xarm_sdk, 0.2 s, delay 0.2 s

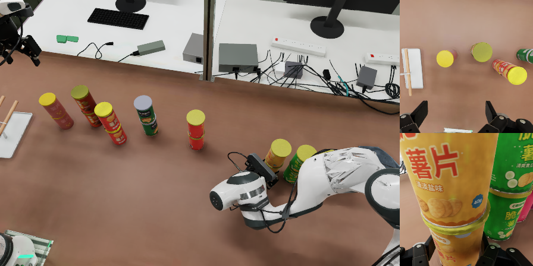R 524 -358 45, 67 -58 -45, -66 -75 -1, 67. L 541 525 444, -7 0 -100, 9 -100 0, 88. Camera 34 -155 1083, 49 10 -86, 20 -98 0
right.set_servo_cartesian([523.8, -358.3, 45.1, -178.5, -62.9, -42.6])
right.set_gripper_position(641)
left.set_servo_cartesian([540.6, 525.1, 444.2, -179.8, 4.3, 5.1])
left.set_gripper_position(845)

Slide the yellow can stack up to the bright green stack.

right.set_servo_cartesian([518.3, -365.3, 43.9, -179.7, -61.9, -42.9])
right.set_gripper_position(257)
left.set_servo_cartesian([540.6, 525.1, 444.3, -179.8, 4.3, 5.1])
